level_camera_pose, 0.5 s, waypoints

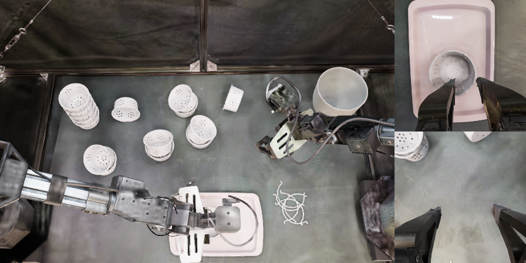R 167 899 371, -47 84 26, 73 20 66, 65. L 8 892 145, 37 93 1, 4 -1 -100, 28. Camera 955, -1 92 40, 100 1 0
R542725343453584526573520566065 L502723286537593501504499400028

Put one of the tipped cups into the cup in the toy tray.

L483705327536592486550468419028
